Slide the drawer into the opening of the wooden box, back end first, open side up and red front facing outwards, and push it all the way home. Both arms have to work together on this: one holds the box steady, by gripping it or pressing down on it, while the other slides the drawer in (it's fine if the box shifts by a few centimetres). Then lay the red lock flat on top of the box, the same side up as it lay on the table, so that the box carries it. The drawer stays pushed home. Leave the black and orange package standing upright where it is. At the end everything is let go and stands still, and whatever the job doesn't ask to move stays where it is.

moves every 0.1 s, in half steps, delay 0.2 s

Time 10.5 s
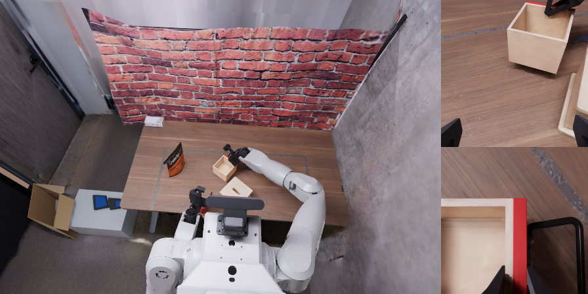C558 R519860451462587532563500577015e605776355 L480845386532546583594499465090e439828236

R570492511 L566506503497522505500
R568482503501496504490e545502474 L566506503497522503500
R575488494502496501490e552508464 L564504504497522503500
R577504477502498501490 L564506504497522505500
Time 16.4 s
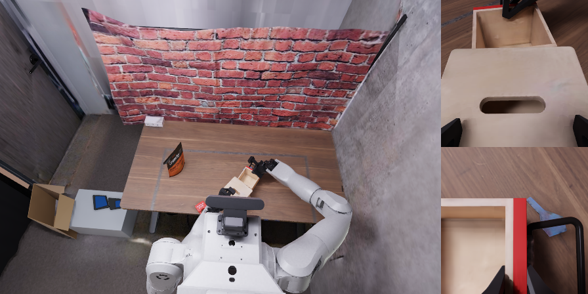C558 R554868429458587527556501583015e632778331 L523859387559548565574502432090e438834256

R486498496 L483538486492498507500
R482498497 L485538486491500505500
R487498498 L485538486489500505500
R485498492500502500490 L485538486489498505500
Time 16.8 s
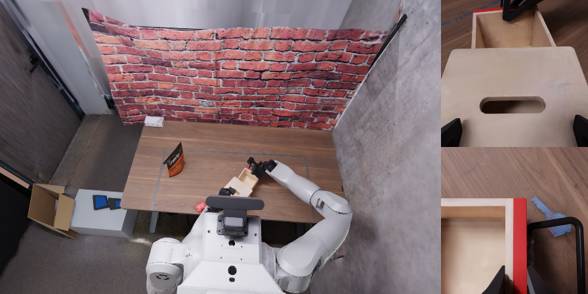C558 R553868428459587527557501582015e633779331 L523859387559548565574502432090e438834256

R486500487 L483538486492498507500
R485500484500502500490 L485538486492500507500
R492502486 L485538486489498505500
R492500486500504500490 L485538486489500505500
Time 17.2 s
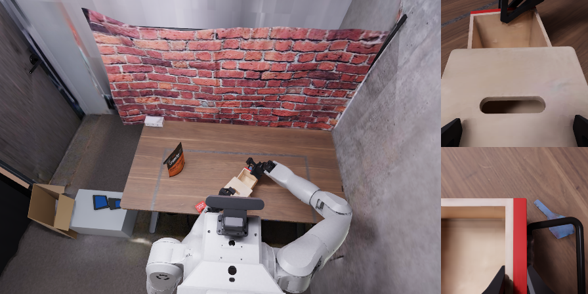C558 R551868426460587528558500582015e633780330 L522859387559548565574502432089e438834256

R493500483500506500490 L485538484489500505500
R492500481501506502490 L485538486492498507500
R490502480499504502490 L485538486492498507500
R492502481498504501490 L487538483489500505500
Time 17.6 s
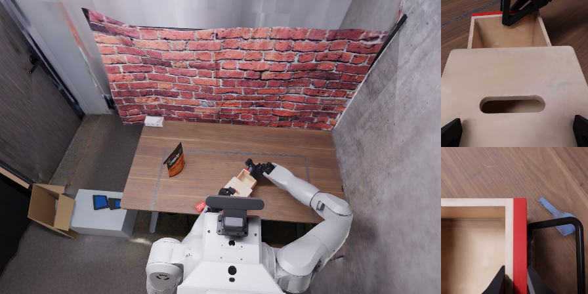C558 R550867424461587531561499579015e633781328 L522859388559548565574502433089e438834256

R495500483500506500490 L487538483489500505500
R495500483 L487538485491500505500
R496502480498506501490 L485538486492498507500
R494502481 L485538486492498507500
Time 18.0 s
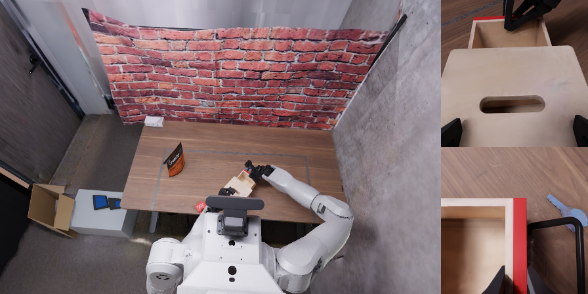C558 R549868421462587532564500577015e634782326 L522859388558548565574502433089e438834256

R495500483500504500490e507494496 L487538483489500505500
R495500485500504500490e508490498 L487538483489500505500
R495496489 L485538486491500505500
R492500488 L485538486491498505500
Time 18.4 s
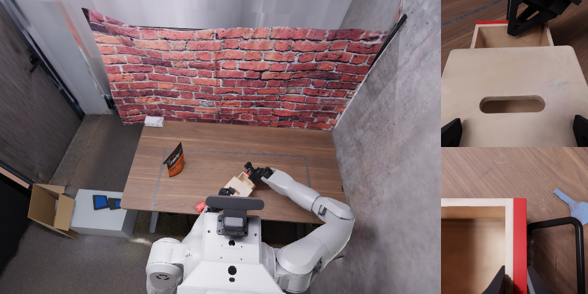C558 R548868418463587533567500574015e635782325 L522859388558548565574502433089e438834256

R489502484 L485538486492498507500
R489502484 L485538486490500507500
R489504484 L487538483489500505500
R489504484 L487538483489500505500
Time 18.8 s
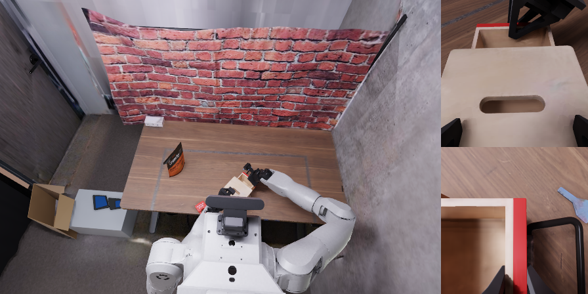C558 R546868416463587533567500574015e636782324 L522859388559548565574502433089e438834256

R489502484e503492503 L485538486492498507500
R487502483e504490505 L485538486492498507500
R489500484 L487538485489500505500
R490502486 L487538483489500505500
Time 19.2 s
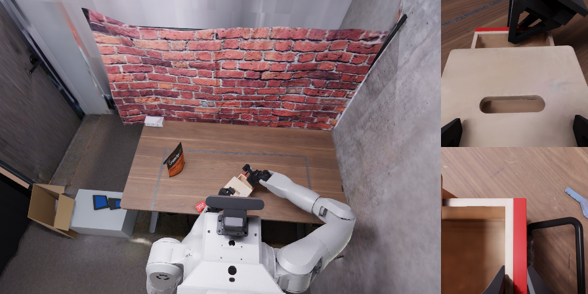C558 R544868414463587534567500574015e636781324 L522859388559548565574502433089e438834256

R491504484 L487538483489500505500
R495504489 L485538486492498507500
R496502493 L485538486492498507500
R499502496 L487538483489500505500
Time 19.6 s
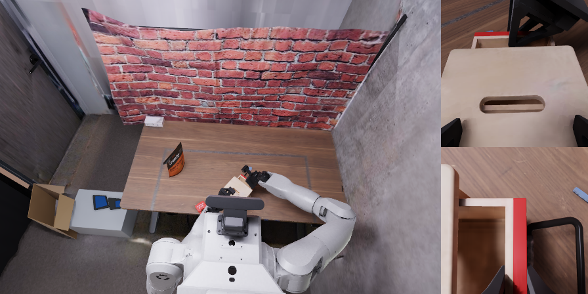C558 R543868413463587533567500574015e636781325 L522859388559548565574502433089e438834256

R499504496 L487538483489500505500
R499504496 L487538485489500505500
R499502496 L485538486491498505500
L485538486492498507500
L485538486490500507500
L487538485489500505500
L487538485489498505500
R500500500500500500514 L485538486492498507500
R499500498500500500511 L487538483491500505500
R499500498500500500510 L487538483489500505500
L487538485489500505500
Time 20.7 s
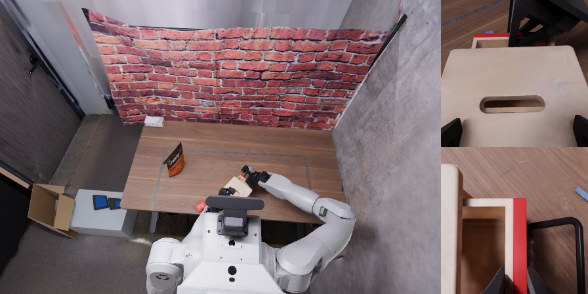C558 R543867412463587533567500574024e636781324 L522859388559548565574502433089e438834256

R502502501 L485538486492498507500
R502502501 L485538486492498507500
R503472503 L487538483489500505500
R506442505 L487538485489500505500
R525448528 L487538485491500505500
R544468558 L485538486492498507500
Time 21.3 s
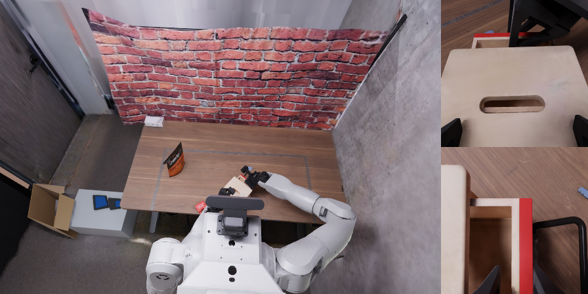C558 R542864411463587532567501574024e637780325 L522859388559548565574502433089e438834256

R552486564 L485538486492498507500
R551508558 L487538483489500505500
R544526551 L487538483489500505500
R544540550 L487538483489500505500
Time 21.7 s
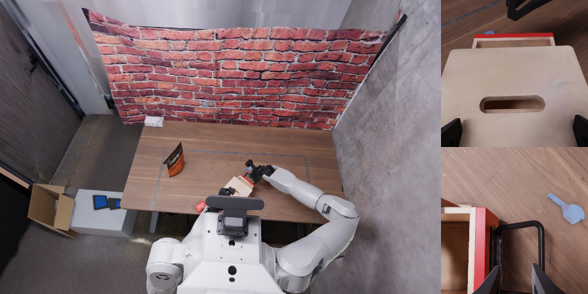C558 R551860421462587533567501574024e638777326 L522859388559548565574502433089e438834256

R522524533 L485538486492498507500
R514532525 L485538486492498507500
R512546528 L487538485489500505500
R514544527 L487538483489500505500
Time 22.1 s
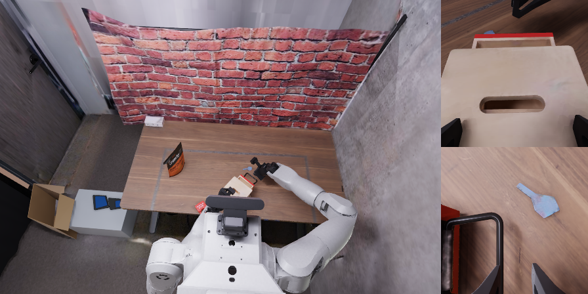C558 R557867427462587532567502574024e635777329 L522859388559548565574502433089e438834256

R504548507 L485538486491498505500
R490554495 L485538486491498505500
R473542471 L487538483489500505500
R458522450e498528478 L487538485489500505500
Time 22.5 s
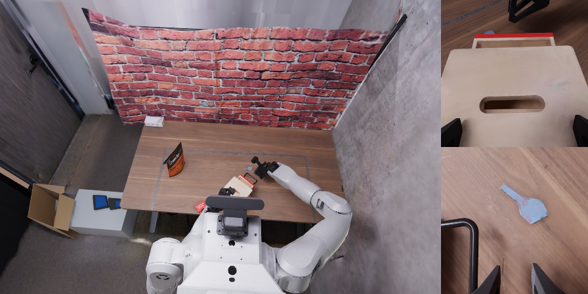C558 R560875432463586535568500573024e632780330 L522859388559548565574502433089e438834256

R463504461e502520479 L485538486490498507500
R471506465 L485538486492498507500
R482510466 L487538483489500505500
R480504468 L487538485489500505500
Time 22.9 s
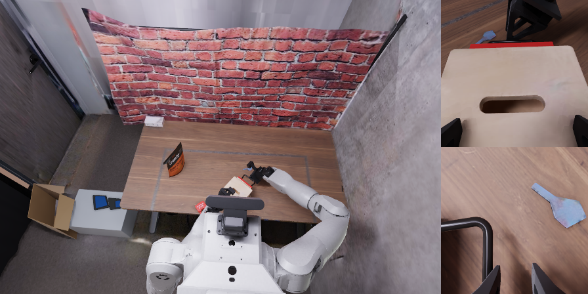C558 R552878425463586534567500574024e631784328 L522859388559548565574502433089e438834256

R479504473 L485538486489498505500
R483504478 L485538486492498507500
R486504479 L487538485492500507500
R484502480 L487538483489500505500
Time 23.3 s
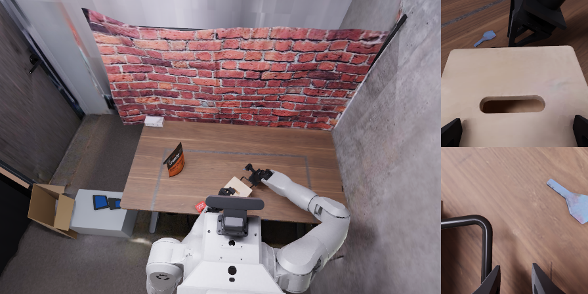C558 R550878421464586535567499574024e632785326 L522859388559548565574502433089e438834256

R489502484 L487538483489500505500
R492504486 L485538486491498505500
R492504486 L485538486492498507500
R488504481 L487538483489500505500
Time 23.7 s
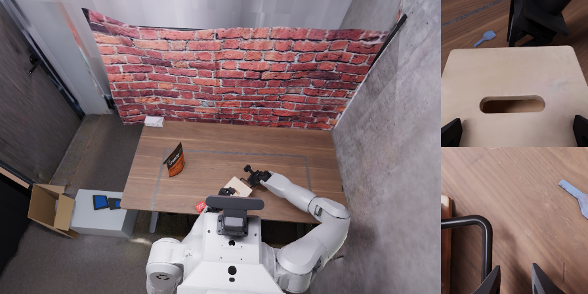C558 R548878420464586535567499574024e632785325 L522859388559548565574502433089e438834256

R486504481 L487538483489500505500
R486506481 L485538486489498505500
R489506483 L485538486492498507500
R491506484 L487538485492500507500
